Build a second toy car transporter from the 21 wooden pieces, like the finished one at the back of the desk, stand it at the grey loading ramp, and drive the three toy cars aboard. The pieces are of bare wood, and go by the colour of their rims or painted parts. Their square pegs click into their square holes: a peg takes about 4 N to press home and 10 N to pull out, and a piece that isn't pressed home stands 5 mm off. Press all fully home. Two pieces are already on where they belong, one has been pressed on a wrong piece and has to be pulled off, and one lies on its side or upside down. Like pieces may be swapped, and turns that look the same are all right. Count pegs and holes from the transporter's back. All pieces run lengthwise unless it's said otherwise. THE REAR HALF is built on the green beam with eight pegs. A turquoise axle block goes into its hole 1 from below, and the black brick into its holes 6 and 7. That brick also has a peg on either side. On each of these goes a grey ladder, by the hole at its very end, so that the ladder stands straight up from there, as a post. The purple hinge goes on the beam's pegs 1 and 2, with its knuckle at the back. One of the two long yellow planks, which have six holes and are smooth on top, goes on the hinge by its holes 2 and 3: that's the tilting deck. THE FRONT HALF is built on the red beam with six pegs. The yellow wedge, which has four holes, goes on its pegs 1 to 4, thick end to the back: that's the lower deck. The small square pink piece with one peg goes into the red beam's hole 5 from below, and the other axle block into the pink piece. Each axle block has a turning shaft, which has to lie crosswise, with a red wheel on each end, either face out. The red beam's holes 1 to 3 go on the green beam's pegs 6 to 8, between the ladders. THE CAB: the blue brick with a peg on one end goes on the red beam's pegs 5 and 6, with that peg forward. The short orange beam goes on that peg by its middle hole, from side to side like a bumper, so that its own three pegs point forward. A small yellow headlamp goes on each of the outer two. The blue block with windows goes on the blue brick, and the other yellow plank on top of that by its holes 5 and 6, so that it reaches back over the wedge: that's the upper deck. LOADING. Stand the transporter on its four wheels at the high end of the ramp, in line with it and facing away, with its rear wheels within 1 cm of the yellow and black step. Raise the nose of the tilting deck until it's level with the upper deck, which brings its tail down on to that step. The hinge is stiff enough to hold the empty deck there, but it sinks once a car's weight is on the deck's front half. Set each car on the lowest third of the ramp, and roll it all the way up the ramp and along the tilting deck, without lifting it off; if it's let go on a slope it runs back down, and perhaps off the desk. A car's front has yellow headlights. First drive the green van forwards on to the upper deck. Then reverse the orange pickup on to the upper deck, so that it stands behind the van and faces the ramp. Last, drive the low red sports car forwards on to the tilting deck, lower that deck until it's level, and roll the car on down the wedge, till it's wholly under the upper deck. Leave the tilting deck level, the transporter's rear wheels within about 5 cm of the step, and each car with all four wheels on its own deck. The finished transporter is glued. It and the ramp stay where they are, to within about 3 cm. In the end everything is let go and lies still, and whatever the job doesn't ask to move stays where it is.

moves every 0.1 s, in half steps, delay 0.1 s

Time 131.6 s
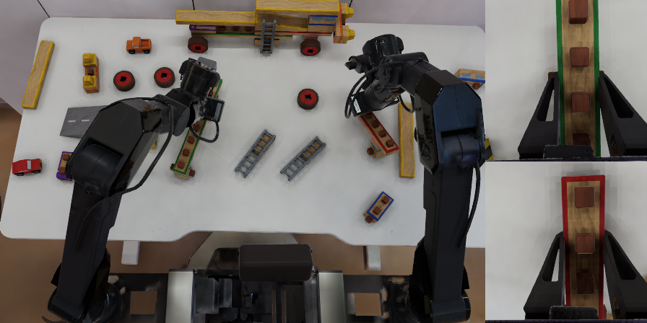C571 R570735362495599516594500533031 L476730365517583554595501469031

L495530486510500496490
L493528484508500502490
L491528482498500510490
L491528482488500509490
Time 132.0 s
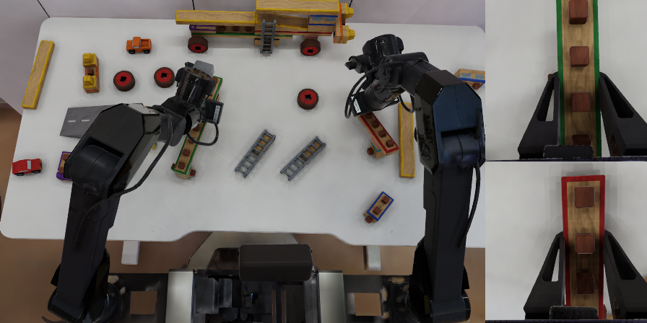C571 R570735362495599516594500533031 L477730365519577561595500470031

L491528480480500507490
L493522484484500505490
L494516490490500504490
L496512492494500502490
